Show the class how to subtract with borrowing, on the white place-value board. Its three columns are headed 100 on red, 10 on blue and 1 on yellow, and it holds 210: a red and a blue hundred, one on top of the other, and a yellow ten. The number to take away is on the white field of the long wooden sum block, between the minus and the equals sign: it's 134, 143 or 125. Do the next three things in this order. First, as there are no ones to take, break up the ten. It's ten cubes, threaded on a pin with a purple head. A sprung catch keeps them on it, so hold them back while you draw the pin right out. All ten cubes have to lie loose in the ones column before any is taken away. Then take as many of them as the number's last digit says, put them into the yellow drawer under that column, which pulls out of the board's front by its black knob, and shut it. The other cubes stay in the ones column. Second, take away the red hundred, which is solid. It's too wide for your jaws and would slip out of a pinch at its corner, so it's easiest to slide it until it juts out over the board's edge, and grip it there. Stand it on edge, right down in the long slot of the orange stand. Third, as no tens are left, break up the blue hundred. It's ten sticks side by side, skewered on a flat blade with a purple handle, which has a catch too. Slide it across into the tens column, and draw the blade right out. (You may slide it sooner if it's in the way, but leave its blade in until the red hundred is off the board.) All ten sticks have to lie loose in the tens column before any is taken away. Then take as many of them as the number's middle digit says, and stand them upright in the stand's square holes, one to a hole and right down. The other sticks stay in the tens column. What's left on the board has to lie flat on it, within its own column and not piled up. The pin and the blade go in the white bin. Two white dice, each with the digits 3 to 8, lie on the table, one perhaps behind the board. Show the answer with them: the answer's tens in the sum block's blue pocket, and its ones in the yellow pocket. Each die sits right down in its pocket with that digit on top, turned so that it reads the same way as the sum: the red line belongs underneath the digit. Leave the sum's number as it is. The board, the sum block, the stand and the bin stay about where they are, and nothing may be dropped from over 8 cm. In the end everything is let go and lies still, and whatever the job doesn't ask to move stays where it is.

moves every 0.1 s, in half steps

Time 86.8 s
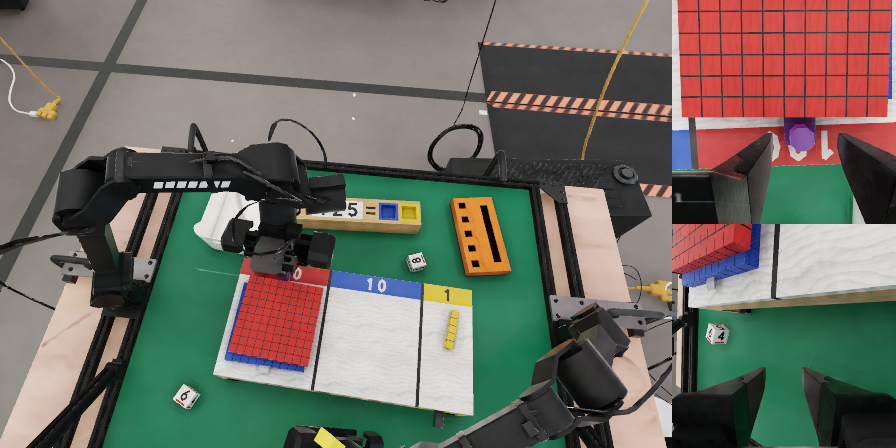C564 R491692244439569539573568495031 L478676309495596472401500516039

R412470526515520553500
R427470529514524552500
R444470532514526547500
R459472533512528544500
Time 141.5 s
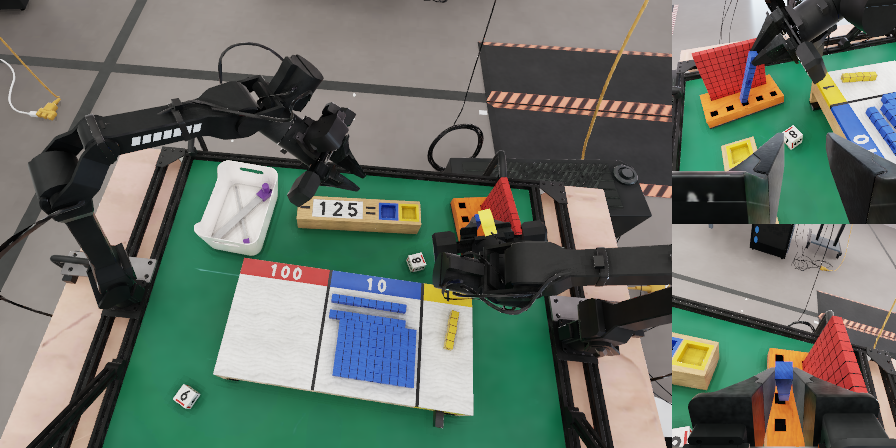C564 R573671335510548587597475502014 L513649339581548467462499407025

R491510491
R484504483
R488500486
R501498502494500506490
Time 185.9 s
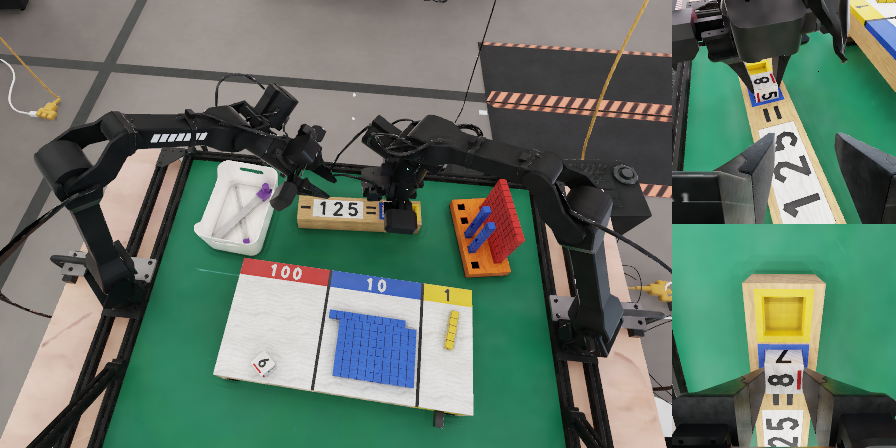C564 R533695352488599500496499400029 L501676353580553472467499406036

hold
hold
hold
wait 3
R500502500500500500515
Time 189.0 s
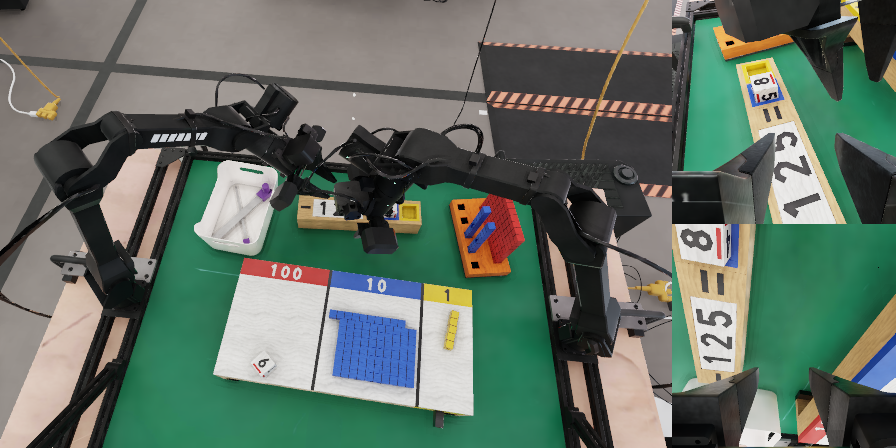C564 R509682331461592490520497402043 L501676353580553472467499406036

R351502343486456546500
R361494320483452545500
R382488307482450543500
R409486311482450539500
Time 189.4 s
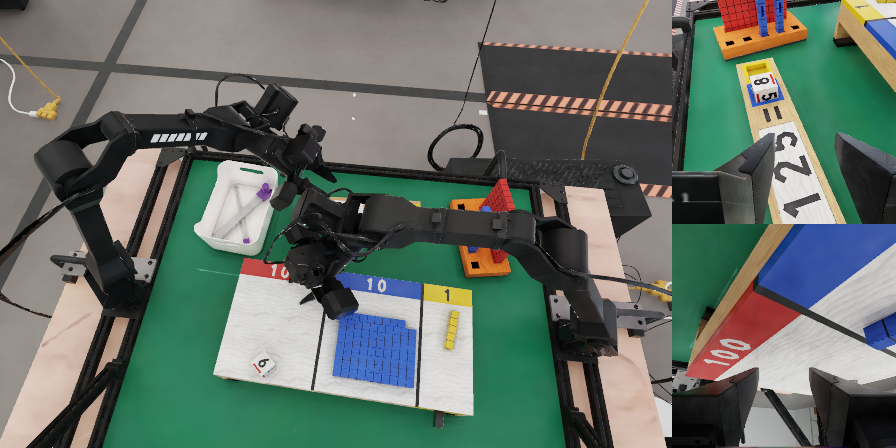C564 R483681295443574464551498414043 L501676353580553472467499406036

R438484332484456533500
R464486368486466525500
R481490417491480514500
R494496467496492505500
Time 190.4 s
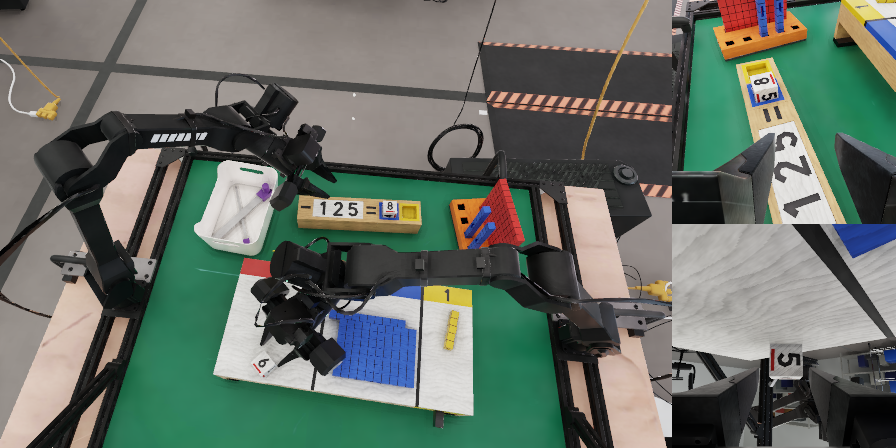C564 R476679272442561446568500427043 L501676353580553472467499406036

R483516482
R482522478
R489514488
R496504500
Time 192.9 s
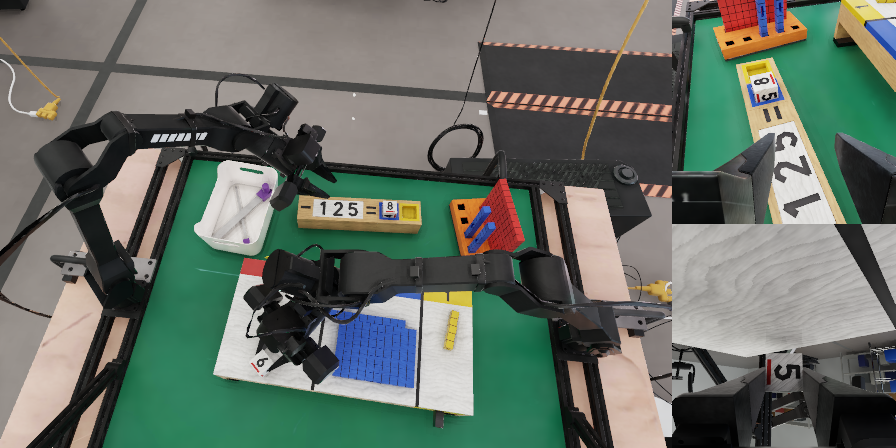C564 R473679269442561446568500427029 L501676353580553472467499406036

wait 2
R500500504
R502498508498504496490
R505498518494512492490
R507496526492518489490
R513494536490522485490
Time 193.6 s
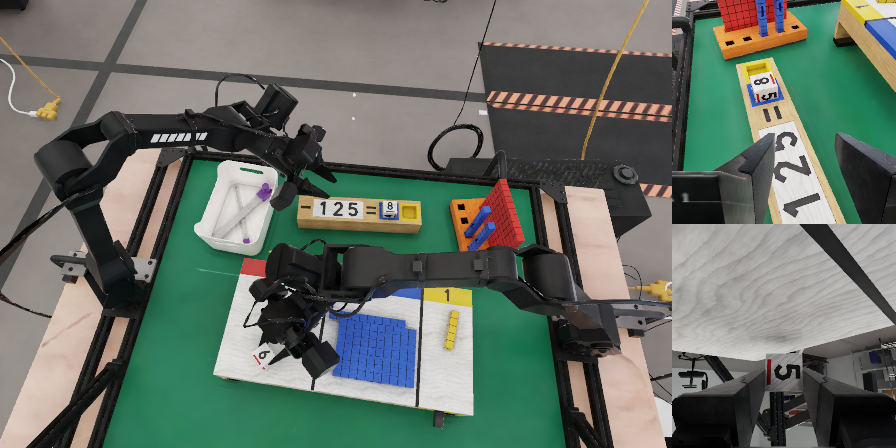C564 R474679272441563449561493421029 L501676353580553472467499406036

R514494544486526482490
R519494549484532479490
R522494554481538476490
R526492558480542475490
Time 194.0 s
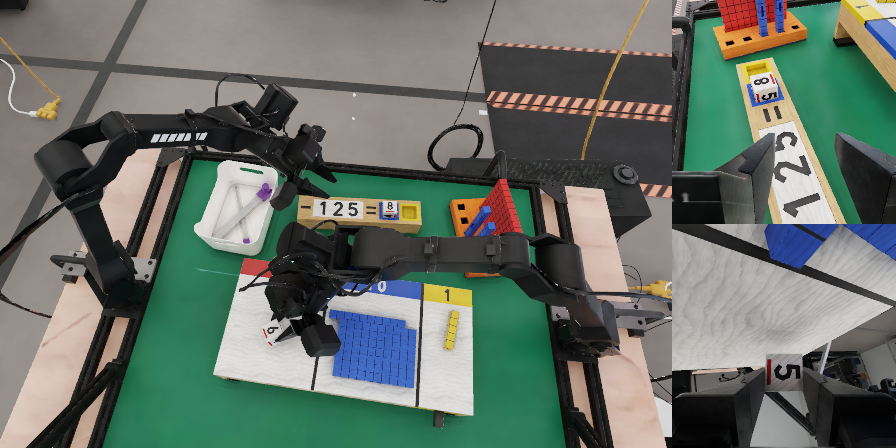C564 R478677282440566455539476411029 L501676353580553472467499406036

R531490563478544475490
R536490567475548475490
R539492570474550473490
R542490571473554474490
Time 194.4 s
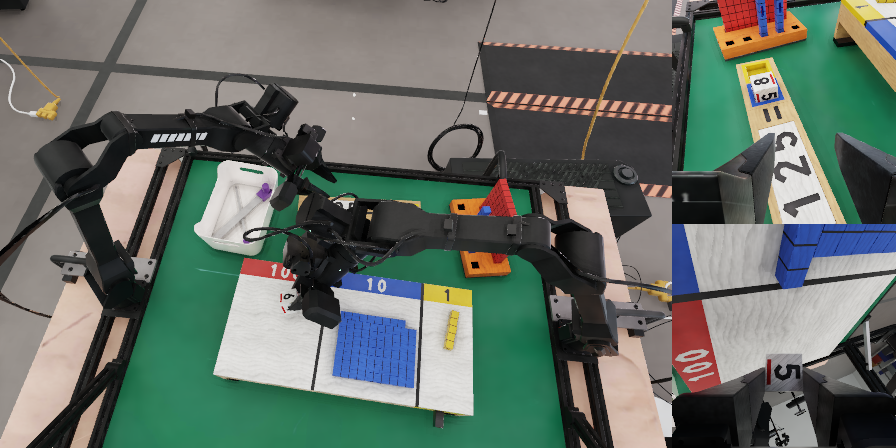C564 R485675296439571465502457410029 L501676353580553472467499406036

R546492570472558472490
R551492570470560473490
R557492569471562475490
R558492567470562477490
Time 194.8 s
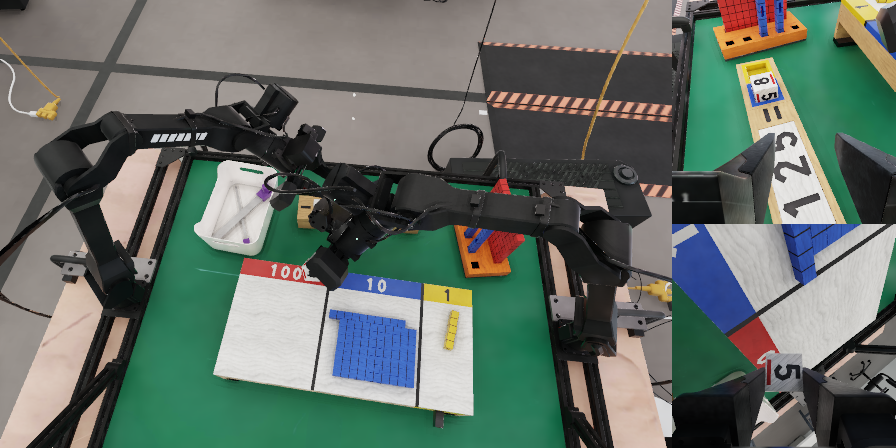C564 R495673310440576476458445428030 L501676353580553472467499406036

R561494563470564477490
R563494559470564477490
R567494557471564479490
R568494555470564482490
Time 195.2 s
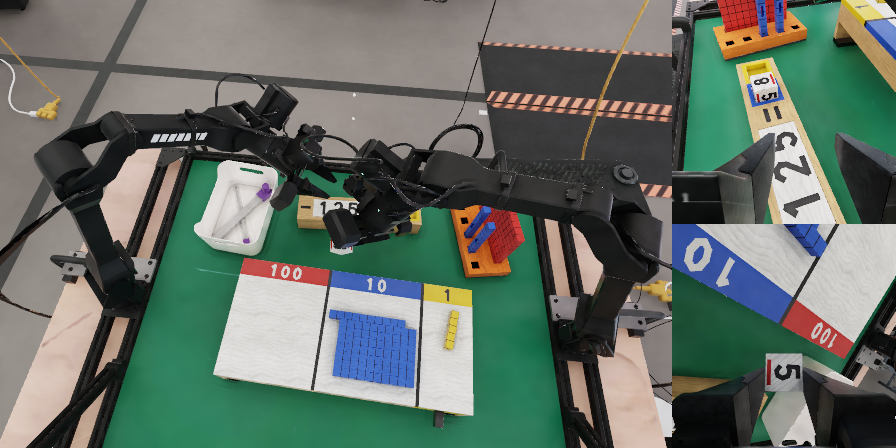C564 R508672322444582487425443466030 L501676353580553472467499406036

R567496550473564483490
R567498546474562485490
R564496540477560487490
R562498535477558487490
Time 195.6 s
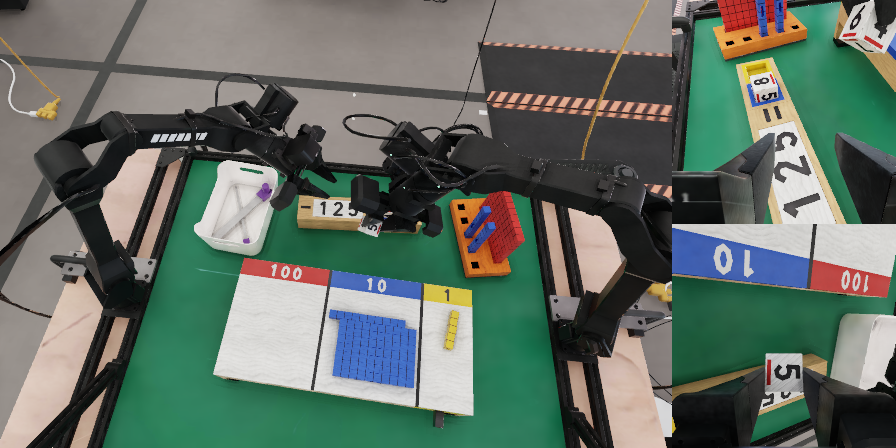C564 R521671331449586495414450510030 L501676353580553472467499406036

R561498533478556489490
R556498529482550491490
R552498522483546493490
R546498519485542492490
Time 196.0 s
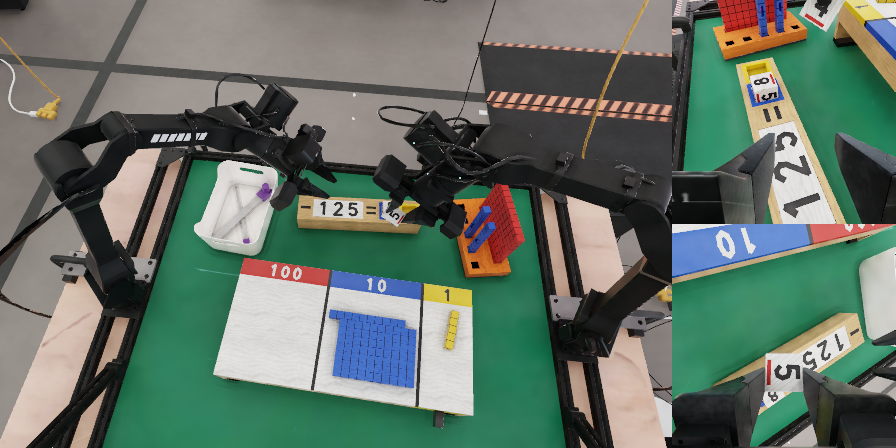C564 R532670336454589501421458544030 L501676353580553472467499406036

R542500516487536493490
R536502513490530494490
R528500510492524498490
R520500508495518498490
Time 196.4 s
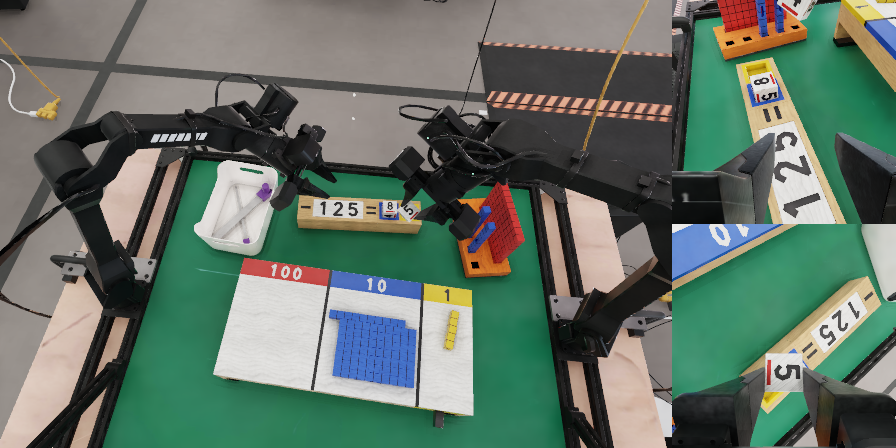C564 R538670339458591504429464561030 L501676353580553472467499406036

R514500504497512499490
R505500502
hold
hold
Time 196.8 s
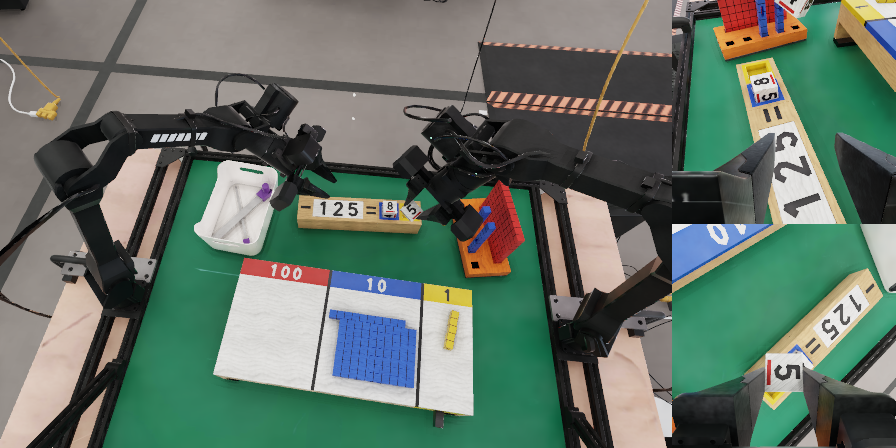C564 R539670339458591505432465565030 L501676353580553472467499406036

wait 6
R500502504497502499490
R500510509490512503490
R501524515480526506490
R504536520472540506490
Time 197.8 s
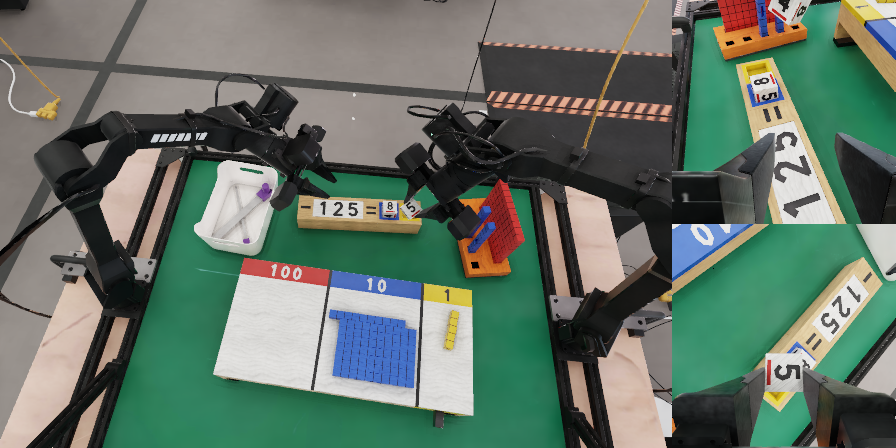C564 R540673341457590503441470575030 L501676353580553472467499406036

R506544528467548506490
R510546531463554506490
R514548531458556506490
R513546529459554508490
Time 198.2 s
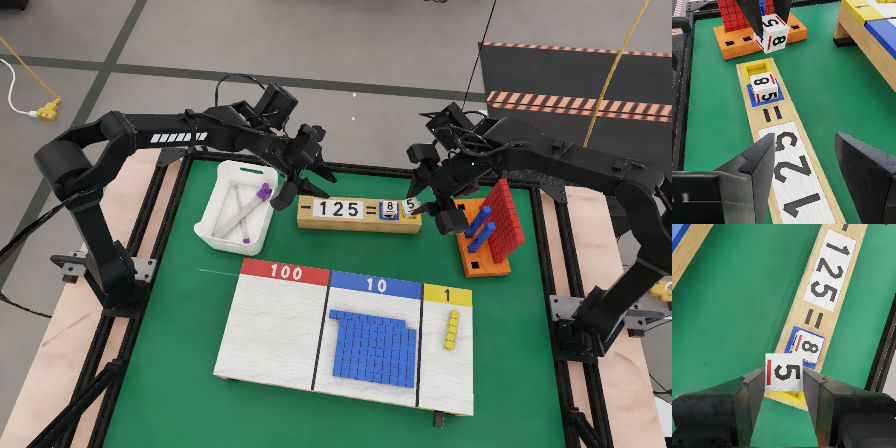C564 R542682348453588497475490596030 L501676353580553472467499406036

R514544527463550506490
R514538522466544504490
R511530517474536502490
R507520510483522502490
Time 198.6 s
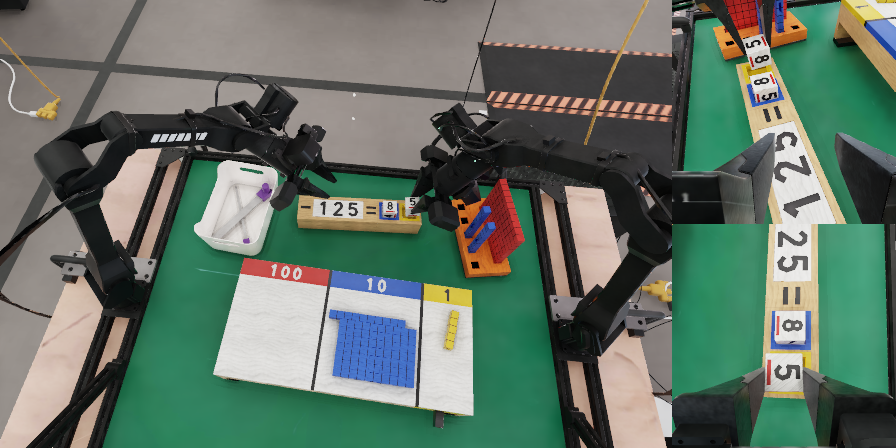C564 R544689352449586493504510599030 L501676353580553472467499406036

R504508503494508501490
hold
hold
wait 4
R500506500
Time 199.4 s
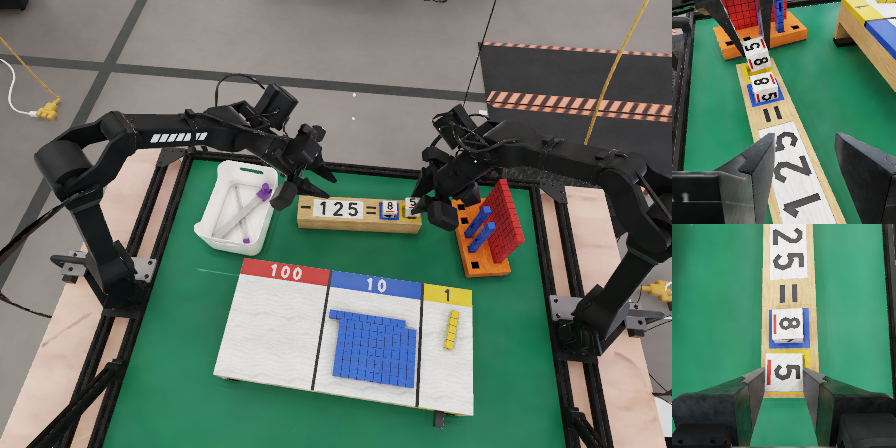C564 R545689352448585493506512599030 L501676353580553472467499406036

R500514500
R500516500
R500516500
R497508504
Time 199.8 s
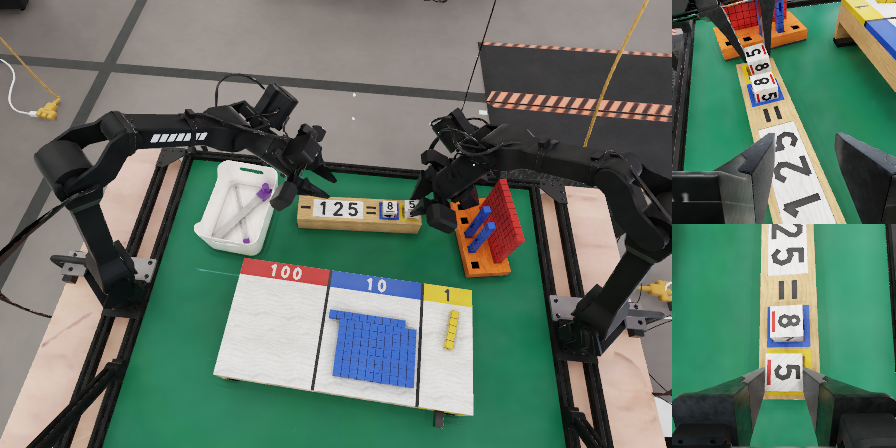C564 R545692352448585493506512599030 L501676353580553472467499406036

R494504506
R493500508
R494502506
R493502504
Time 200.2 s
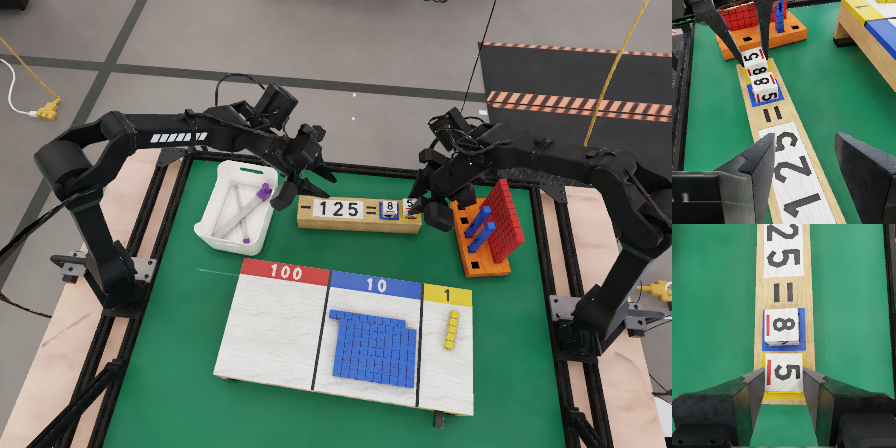C564 R544692353448585493506512599030 L501676353580553472467499406036

R494502506
R498502501504500503490
R500504500508500507490
R501506497510500510490
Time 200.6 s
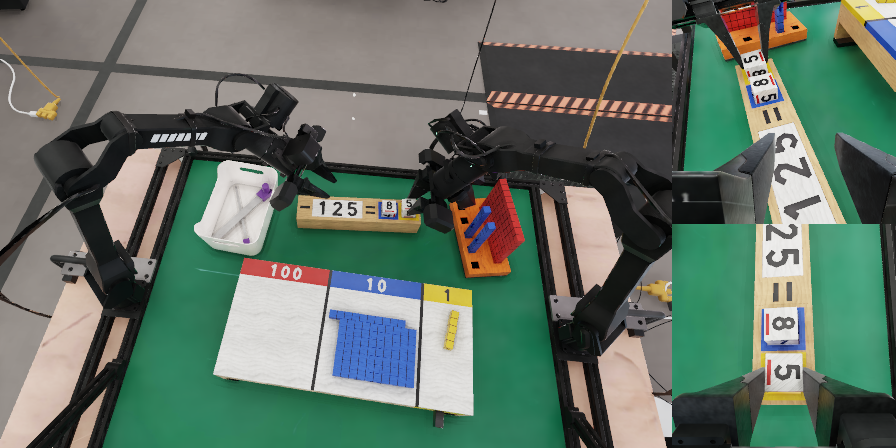C564 R543693353446584496505508600030 L501676353580553472467499406036

R502506499510500510490
R503508496509500509490
R501506497508500507490
R501506497506500508490
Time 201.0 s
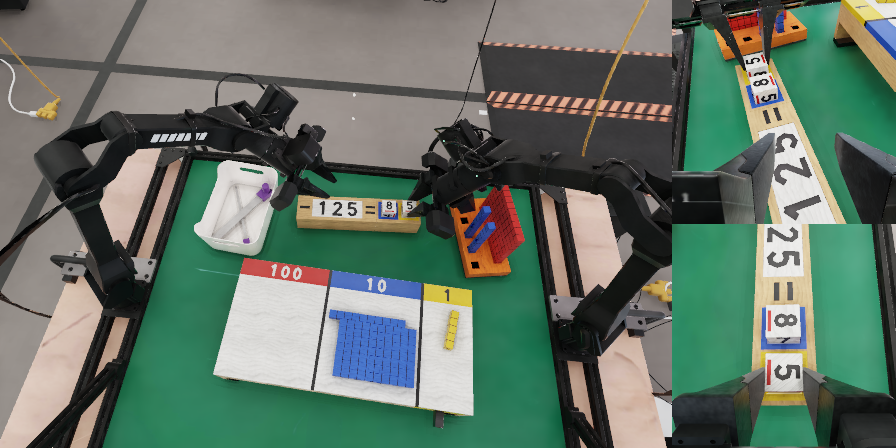C564 R544694353441581501505502600030 L501676353580553472467499406036

R503506496506500506490
R502504499505500504490
hold
hold
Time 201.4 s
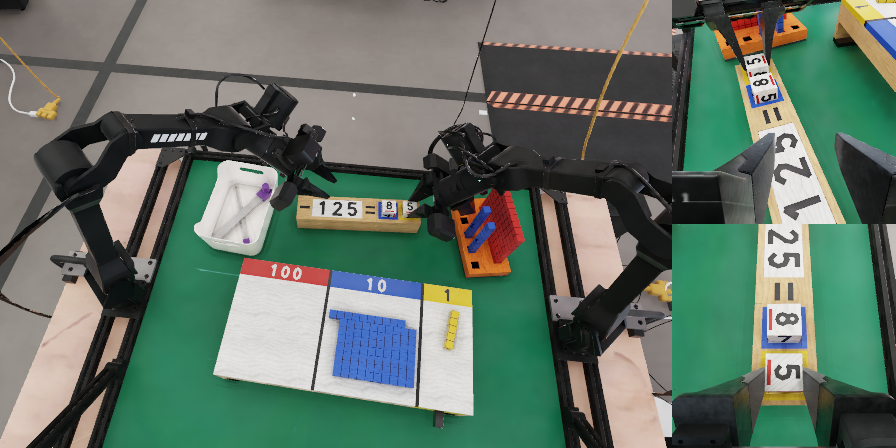C564 R544695353439579503505500600030 L501676353580553472467499406036

hold
hold
R499500498500500500514
R500500500500500500507
R502502499500500500505
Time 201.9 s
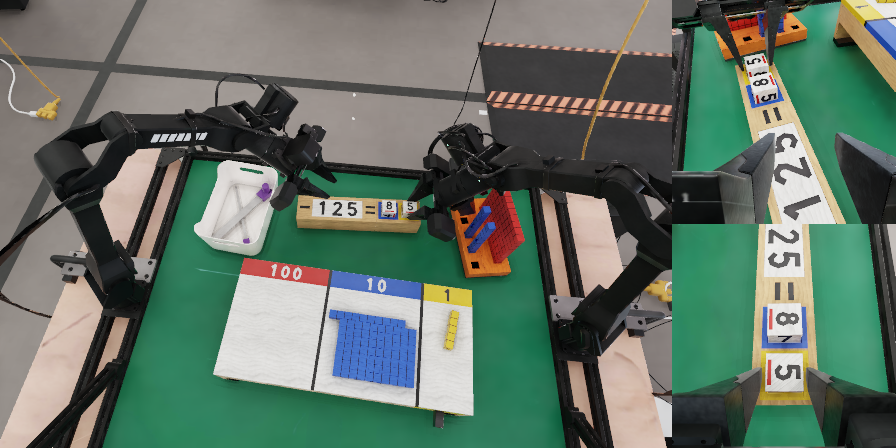C564 R544695353439579503505500600037 L501676353580553472467499406036

hold
hold
hold
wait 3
R509474500
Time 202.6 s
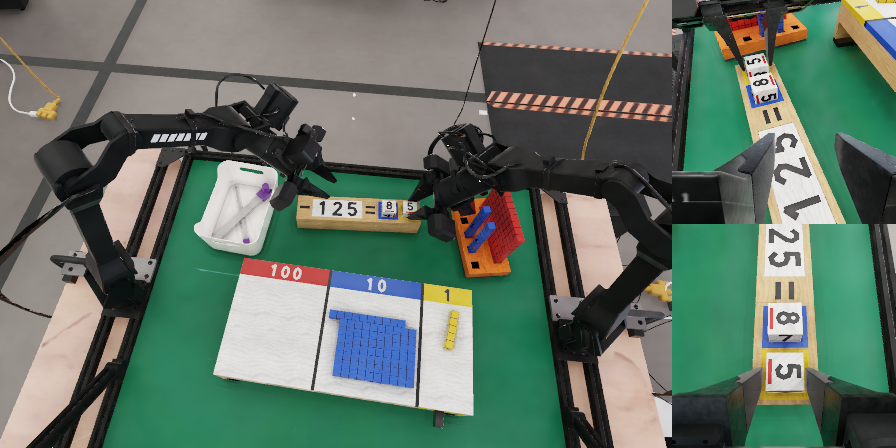C564 R544694353439579503505500600036 L501676353580553472467499406036

R519448497
R515428499
R506426499
R500424500
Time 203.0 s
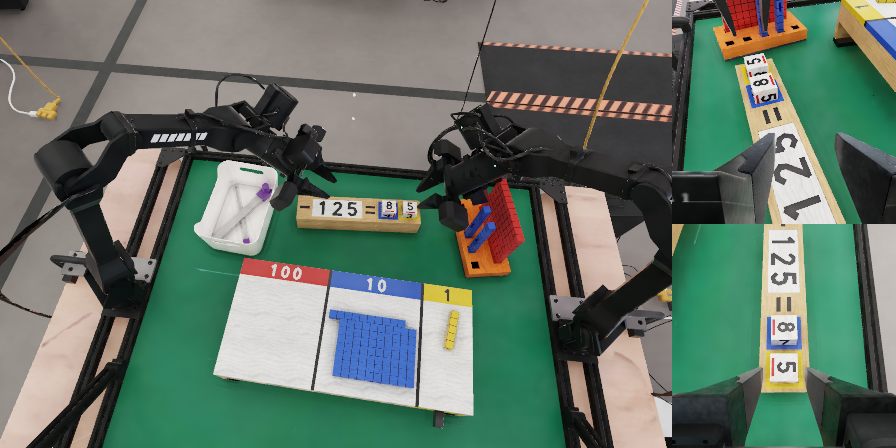C564 R547681353439579503505500600036 L501676353580553472467499406036

R500424500
R500456500
R500484500
hold
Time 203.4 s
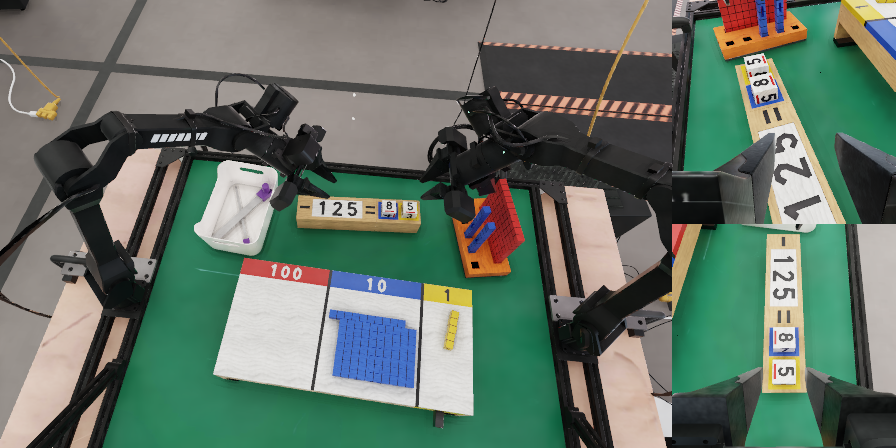C564 R547673353439579504505499600036 L501676353580553472467499406036

hold
hold
hold
hold
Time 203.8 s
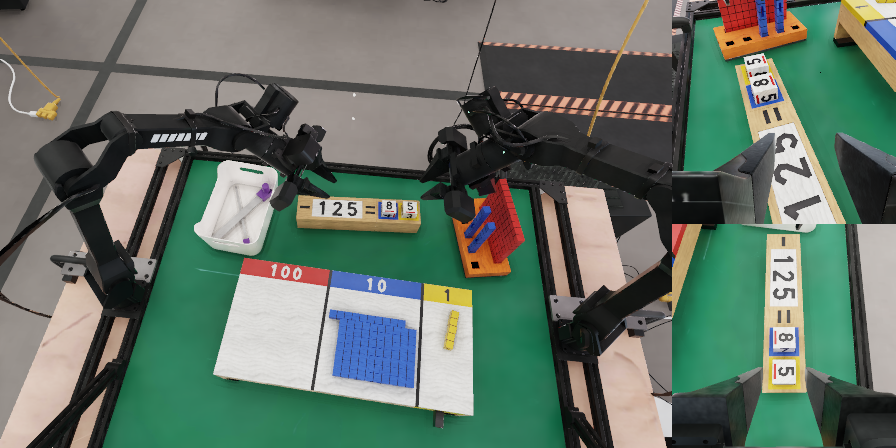C564 R547673353439579503505499600036 L501676353580553472467499406036

hold
hold
hold
hold
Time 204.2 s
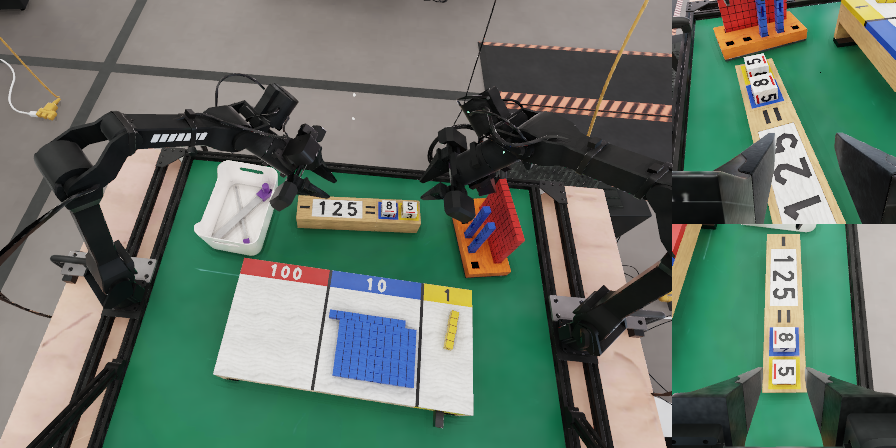C564 R547673353439579503505500600036 L501676353580553472467499406036

hold
hold
hold
hold
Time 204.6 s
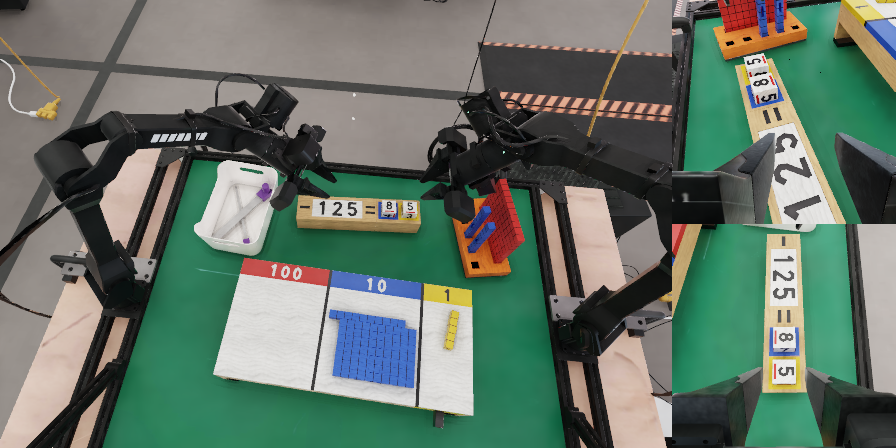C564 R547673353439579503505500600036 L501676353580553472467499406036

done
